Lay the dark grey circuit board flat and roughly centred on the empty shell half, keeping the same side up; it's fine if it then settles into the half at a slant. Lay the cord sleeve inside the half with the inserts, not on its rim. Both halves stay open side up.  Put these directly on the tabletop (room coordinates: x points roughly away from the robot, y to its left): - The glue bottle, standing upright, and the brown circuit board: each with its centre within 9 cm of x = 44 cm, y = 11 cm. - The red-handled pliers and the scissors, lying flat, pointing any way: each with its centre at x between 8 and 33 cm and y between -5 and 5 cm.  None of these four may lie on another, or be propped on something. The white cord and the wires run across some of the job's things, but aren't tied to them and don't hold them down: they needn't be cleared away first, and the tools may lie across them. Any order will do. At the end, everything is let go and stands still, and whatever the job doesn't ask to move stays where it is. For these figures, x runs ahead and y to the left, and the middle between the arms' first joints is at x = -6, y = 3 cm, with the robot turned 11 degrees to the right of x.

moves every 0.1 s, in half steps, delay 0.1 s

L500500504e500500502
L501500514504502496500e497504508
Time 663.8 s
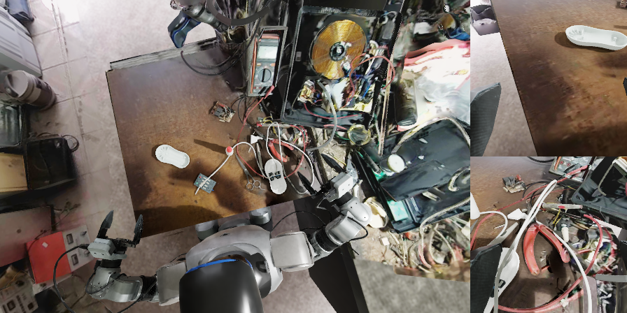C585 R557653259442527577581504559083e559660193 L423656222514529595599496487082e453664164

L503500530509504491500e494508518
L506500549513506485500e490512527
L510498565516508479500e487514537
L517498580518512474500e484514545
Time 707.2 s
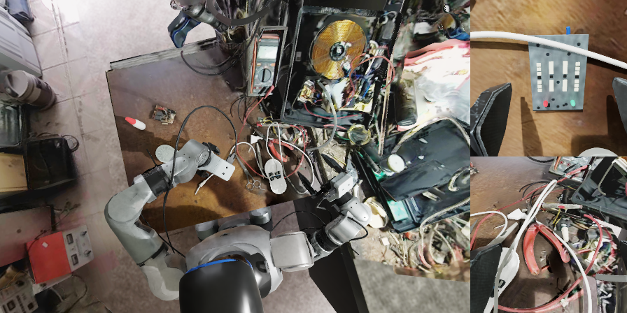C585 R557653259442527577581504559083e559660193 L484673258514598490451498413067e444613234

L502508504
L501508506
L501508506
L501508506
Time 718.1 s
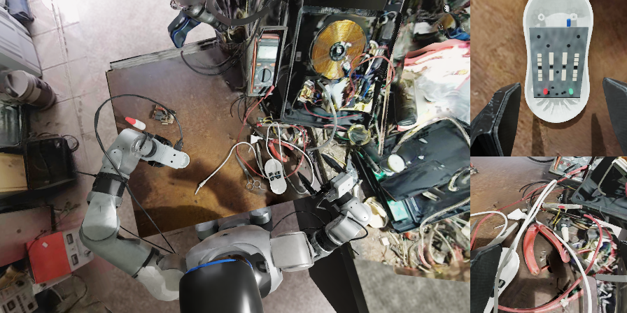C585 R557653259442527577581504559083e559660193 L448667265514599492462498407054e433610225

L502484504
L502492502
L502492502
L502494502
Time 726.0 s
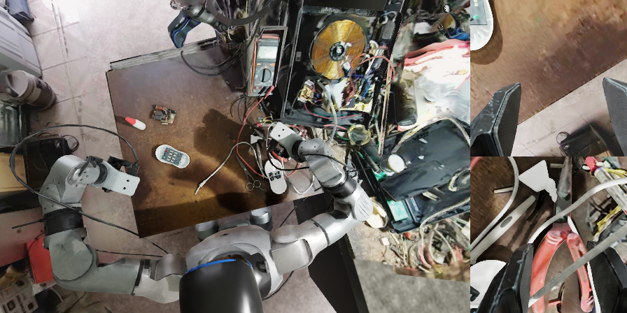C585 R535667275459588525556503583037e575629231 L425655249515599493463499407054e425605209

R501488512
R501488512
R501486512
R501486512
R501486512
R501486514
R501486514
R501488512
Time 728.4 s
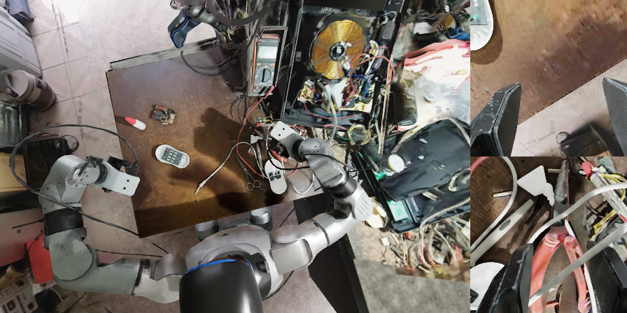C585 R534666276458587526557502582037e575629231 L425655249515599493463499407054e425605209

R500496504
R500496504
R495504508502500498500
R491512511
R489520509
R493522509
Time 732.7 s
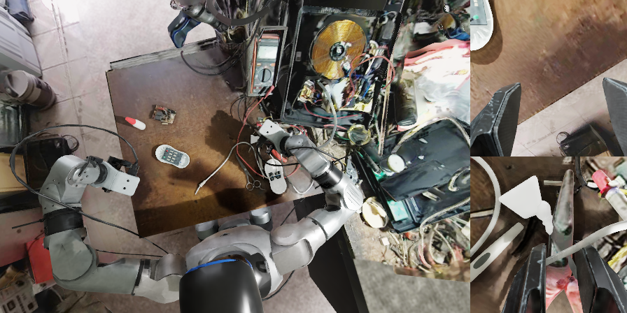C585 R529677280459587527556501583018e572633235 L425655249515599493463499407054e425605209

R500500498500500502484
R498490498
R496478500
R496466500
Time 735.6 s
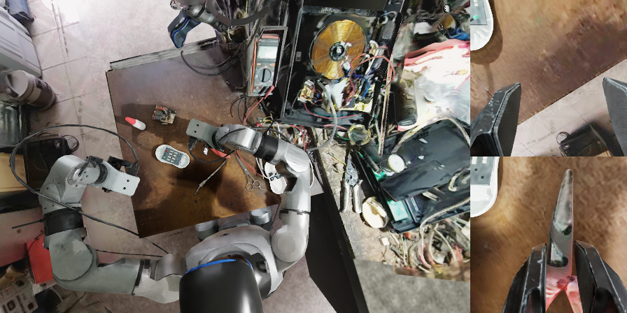C585 R474671277448585508529509595018e536627257 L425655249515599493463499407054e425605209

R459512490513492489490e450482499
R482504498507498495490e476492498
R492500499
R492496497
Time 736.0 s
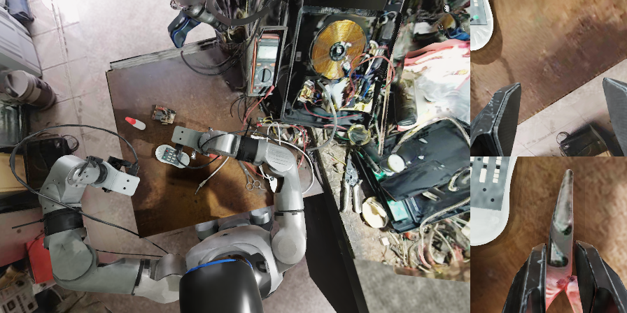C585 R468674275453588511526501597018e528624258 L425655249515599493463499407054e425605209

R492494497
R492494495
R492494495
R492492497
R492494495
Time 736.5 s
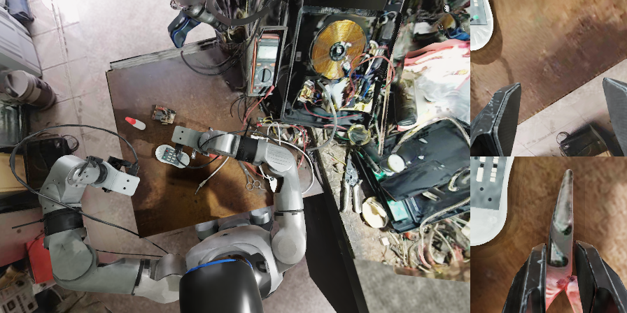C585 R468674276454588512526501597017e528624258 L425655249515599493463499407054e425605209

R492494495
R490492495
R492492495
R492492495
R490492495
R490494495
R490496495
R488500495
R488504495
R488506495
R490506497
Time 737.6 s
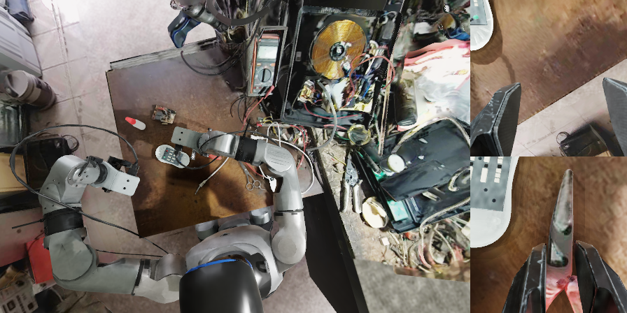C585 R468675275453588511526502597017e527625258 L425655249515599492463499407054e425605209

R490508497
R490508497
R490508497
R492502499
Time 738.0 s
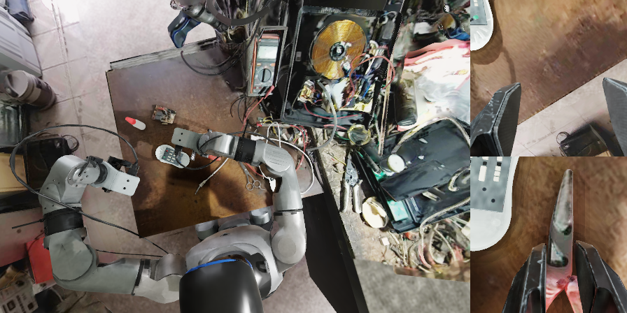C585 R467676274453588511526502597017e527626257 L425655249515599492463499407054e425605209

R492500497
R494498497
R492498497
R492496497
R492496497
R492496497
R494496497
R492496497
R492496497
R494496497
R494496497
R492496497
R492496497502496502520
R494496497502496502520
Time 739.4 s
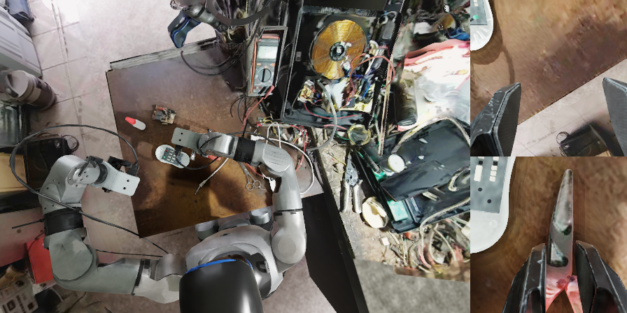C585 R467677275453588511526502597019e527626257 L425655249515599492463499407054e425605209

R494496497502496502515
R496498496
R496498498
R496498498
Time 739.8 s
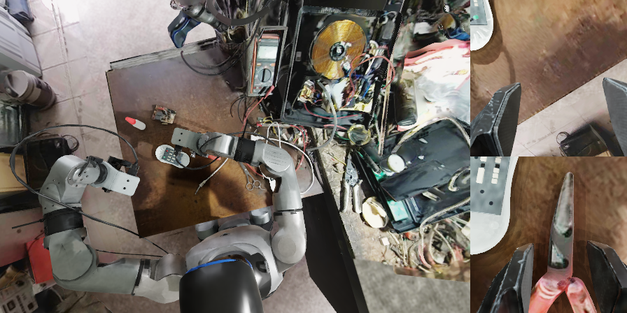C585 R467677275453587511525502597036e527626257 L425655249515599492463499407054e425605209

hold
R498486498
R502476496
R505466494
R501460492
R501460492
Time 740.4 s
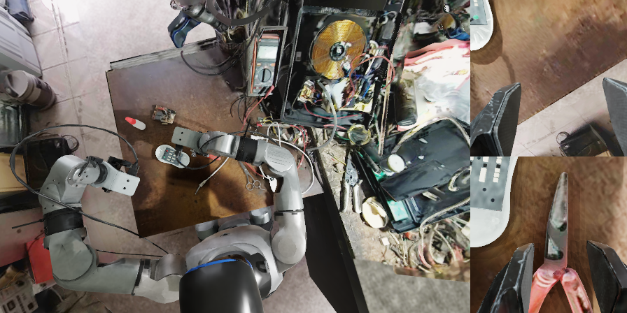C585 R468674275453588512525501597036e528624258 L425655249515599492463499407054e425605209

R503462492
R501472492
R497482494
R494490495
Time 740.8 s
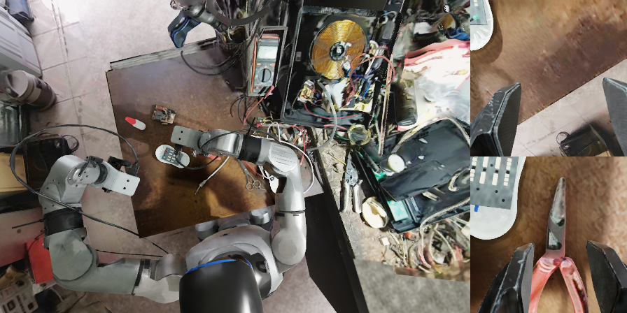C585 R469669275453588511525501597036e529622258 L425655249515599492463499407054e425605209

R494492495
R494492497
R494492497
R496494498
R496494498
R496494498
R496494498
R496494498
R496494496
R496494498
R494494497
R500494500500500500500e500496500
R517492512502504498500e510492501
R542492524503506494500e526486500
R569490538503510490500e542480500
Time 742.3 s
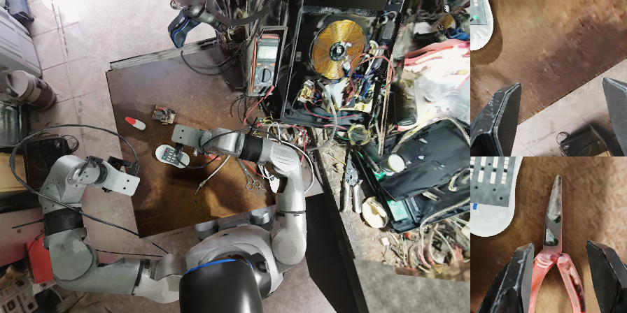C585 R470668275453588512526501597036e530621258 L425655249515599492463499407054e425605209

R591492542503514488500e555474497
R612488546503520486500e565470492
R625488537501522484500e572468484
R638484529497524484500e576466477
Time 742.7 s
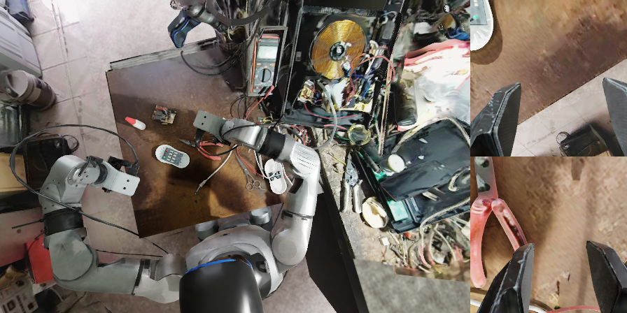C585 R490666286463590521539495592036e542616257 L425655249515599492463499407054e425605209

R645486513493526485500e577466467
R648486501491528485500e576466459
R648488489489530487500e573468450
R639490474487532491500e567472444
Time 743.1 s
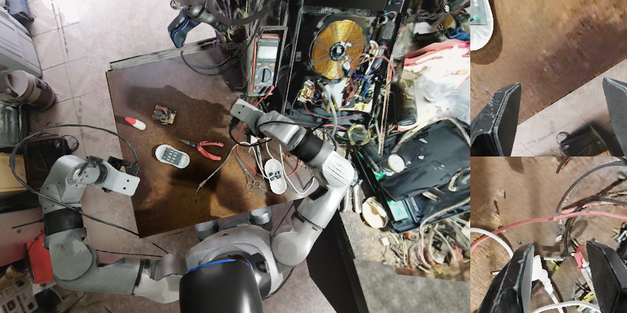C585 R517662289475594524556493583036e556610250 L425655249515599492463499407054e425605209

R630492464487532493500e562478441
R612494456486530497500e552482440
R593496452486526499500e541486445
R572498456488522501500e532490453
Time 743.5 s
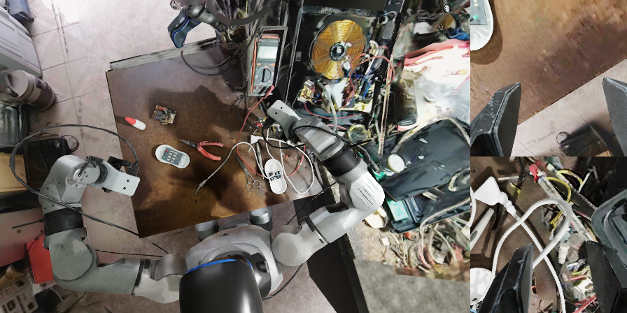C585 R540660284483596523571496570036e567606240 L425655249515599492463499407054e425605209

R550502462490516501500e521494466
R528502474494510501500e512496479
R513504485494504499500e505498490
R503504492
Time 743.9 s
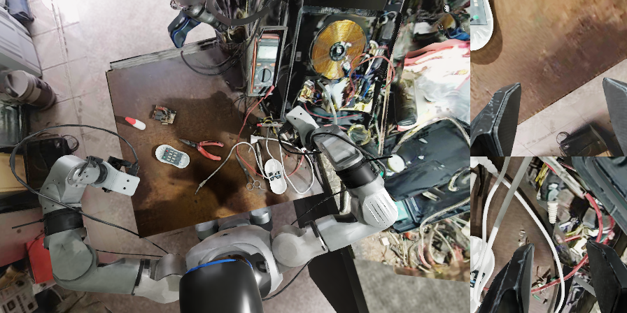C585 R549659278484597521578499562036e571604234 L425655249515599492463499407054e425605209

R500504496
R500504498
R500504498
R498504498
R500504500
R500504500
R500504500
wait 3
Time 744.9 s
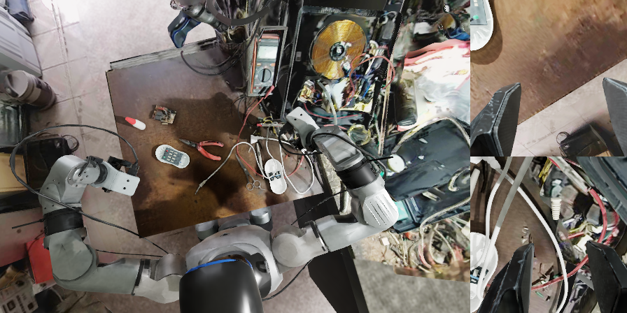C585 R549659277484597519578501562036e571604233 L425655249515599492463499407054e425605209

hold
hold
hold
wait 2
R498512502500500500490
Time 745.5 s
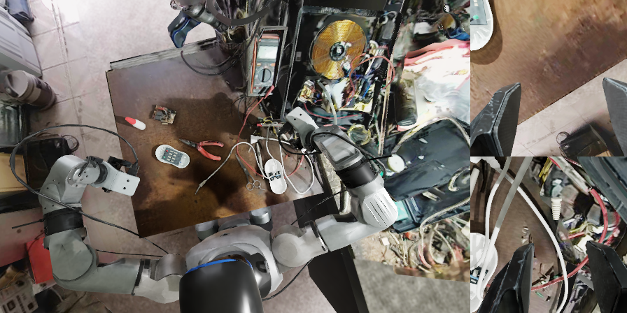C585 R549660277484597518578501562036e571604234 L425655249515599492463499407054e425605209

R495524506500500500490
R489530509502500502495
R487528509
R491516507
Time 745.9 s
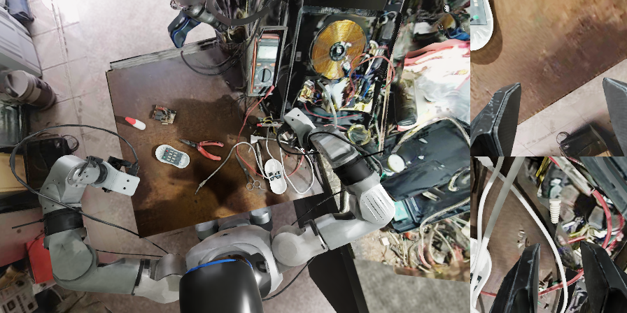C585 R549663278485597518578500563027e570605235 L425655249515599492463499407054e425605209

R491516505
R491518507
R491524505500498502500
R491520507
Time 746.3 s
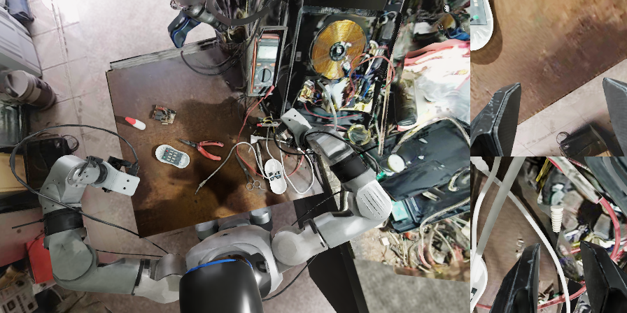C585 R548668279485597518578500563027e570606236 L425655249515599492463499407054e425605209

R493518507
R493514507
R495514506
R495512506
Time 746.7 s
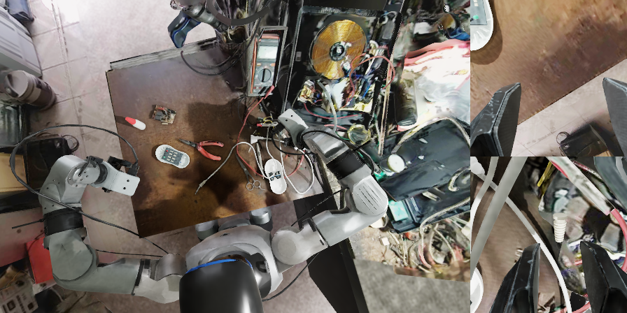C585 R547671280484597518577501564027e569608238 L425655249515599492463499407054e425605209

R498512504
R496510504
R496510504
R496508504
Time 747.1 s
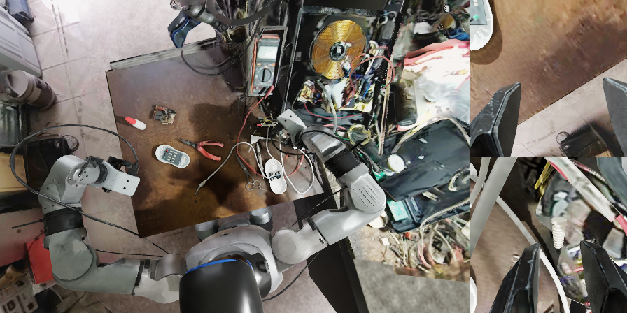C585 R546673280484597518577500564027e569609239 L425655249515599492463499407054e425605209

R496508504
R496508504
R496510504
R496510504
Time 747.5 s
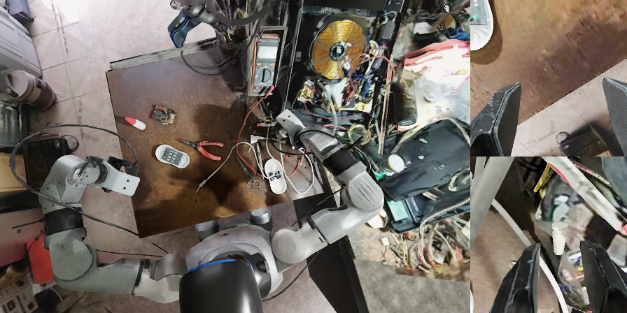C585 R546675281484597518577500564027e569609239 L425655249515599492463499407054e425605209

R496508504
R496506504
R498506502
R498508502
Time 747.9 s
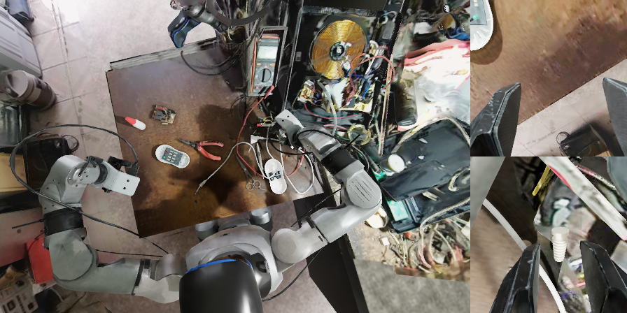C585 R546677281484597518577500564027e568610240 L425655249515599492463499407054e425605209

R496504502
R496502502
hold
hold
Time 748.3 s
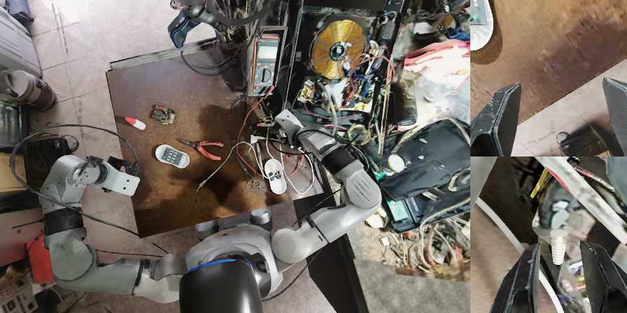C585 R546677282484597519577500563027e568610240 L425655249515599492463499407054e425605209

R498502498
R498502498
R498502498
R498502498
R498502498
R498502498
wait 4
R498502498500500500494
R498502498500500500494
R498502498498500500488
R498502500498500500488
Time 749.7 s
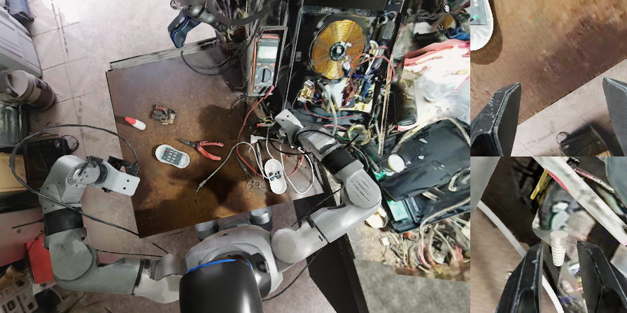C585 R546677282484597519578500563022e568610240 L425655249515599492463499407054e425605209

R500502500500500498490
R504502502502500498493
R504502502502500498494
R504502504502500498494
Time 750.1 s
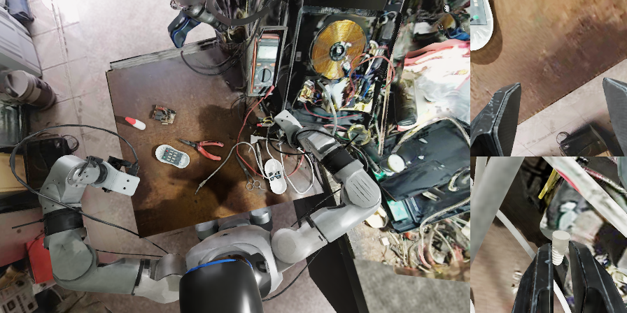C585 R545677281483597518578503563010e568610240 L425655249515599492463499407054e425605209

R504502504502500498495
R504502502502500498504
R504490502
R502478500
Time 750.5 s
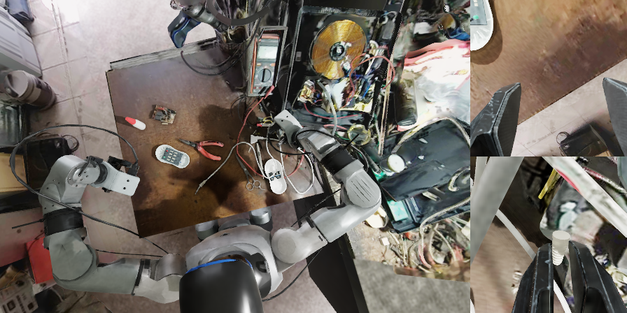C585 R545677281482597518578503563010e568610240 L425655249515599492463499407054e425605209

R502468500
R502460500
R502458500
R500458500
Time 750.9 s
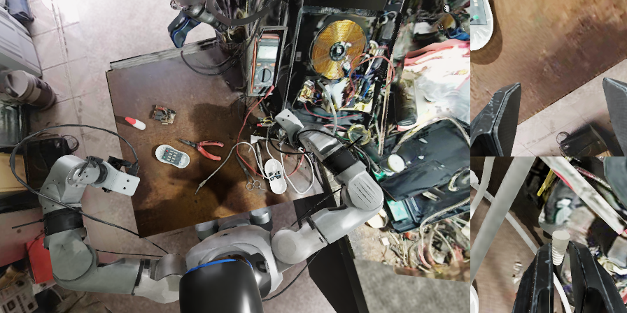C585 R545674281484597518577501563010e568609240 L425655249515599492463499407054e425605209

R500470500
R498482502
R500488502
R500488504
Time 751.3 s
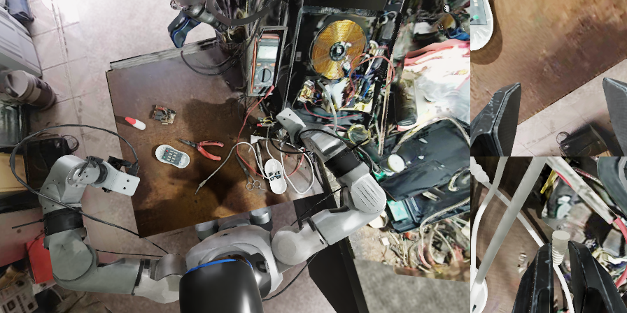C585 R545670280485597518577501563010e569608239 L425655249515599492463499407054e425605209

R500488504
R499488506
R499488506
R499490506
R499490506
R499490506
R499488506
R499490506
R500492504
R502492504
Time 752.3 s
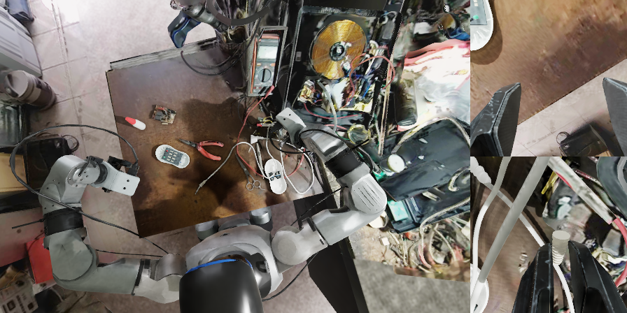C585 R545670280484597518577501563010e569607239 L425655249515599492463499407054e425605209

R500492504
R500492504
R502492504
R500494504
R502494504
R502494504
R500494504
R500494504
R496494500502494498500e500496500
R485494489500480496500e498494500
R475498470499460490500e498488498
R468502451497444486500e496484496
R466506433495430484500e497482494
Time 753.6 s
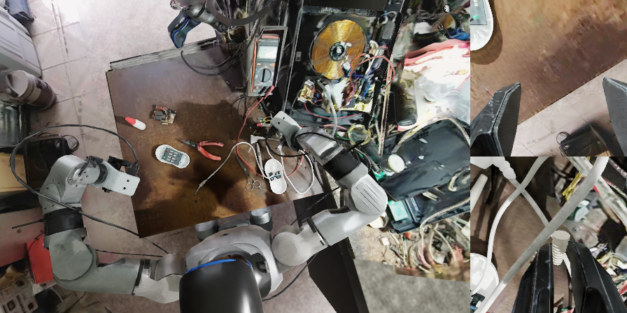C585 R541669277484597515567500574010e568606239 L425655249515599492463499407054e425605209

R471510419494424481500e499482492
R478510414492424481500e499482492
R486510414489432483500e499484492
R493508427491444487500e499488492
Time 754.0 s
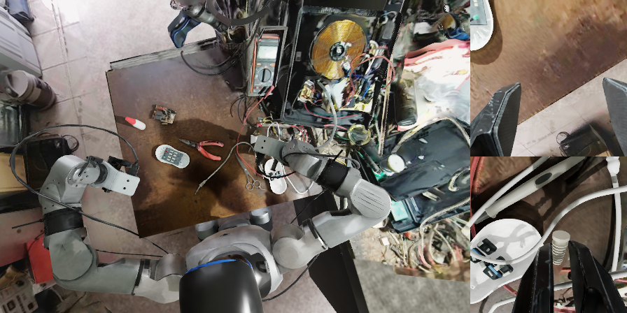C585 R535669264488599505529498596010e568603238 L425655249515599492463499407054e425605209

R501508448493462491500e501492494
R502506474497482494500e500496496
R505504490498494496500
R504502498
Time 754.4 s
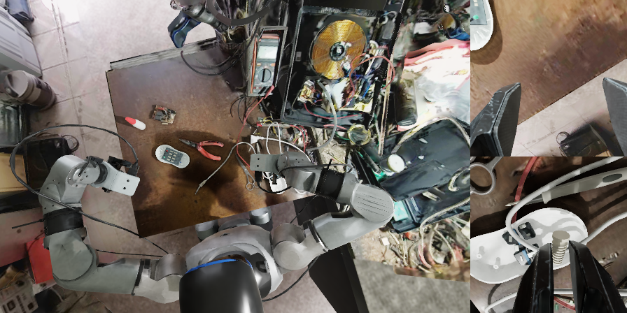C585 R534670256491600499508501600010e568601237 L425655249515599492463499407054e425605209

hold
hold
hold
hold
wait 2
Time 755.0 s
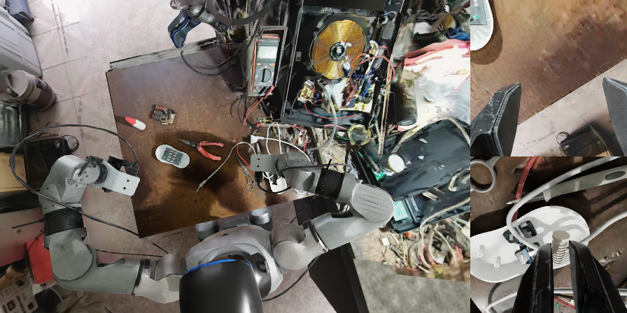C585 R534670256492600499508501600010e568601237 L425655249515599492463499407054e425605209

hold
hold
R500506500
R500510500
R500512500
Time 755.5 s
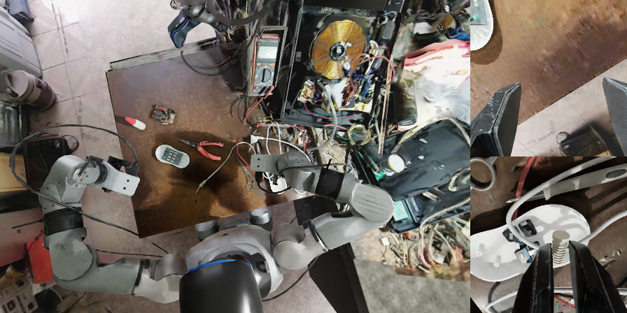C585 R535671256492600499508502600010e568601237 L425655249515599492463499407054e425605209

R498512500
R500512500
R500512500
R500512498
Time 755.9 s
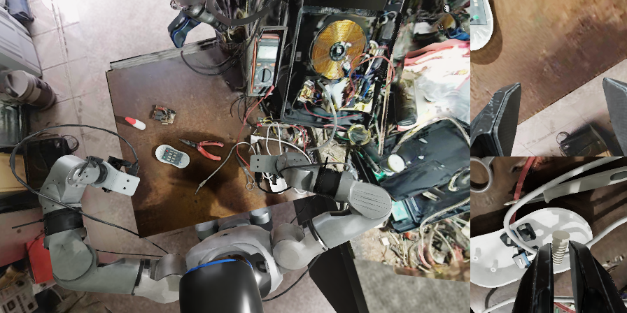C585 R534672256492600499507501600010e567602238 L425655249515599492463499407054e425605209

R500512498
R498512498
R500514498
R500514498
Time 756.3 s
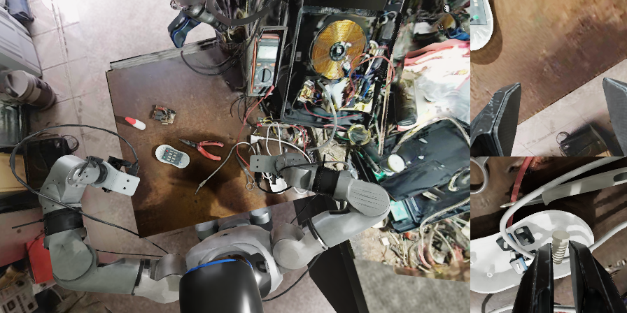C585 R534674256493600500507501600010e567603239 L425655249515599492463499407054e425605209

R500512498
R500508498
R500504498
hold
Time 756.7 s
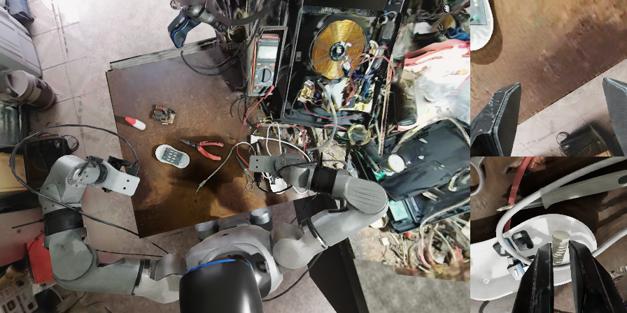C585 R534676256493600500507501600010e566603239 L425655249515599492463499407054e425605209

hold
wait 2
R500502498500502500514
R500502498500502500510
R500500498500500500505
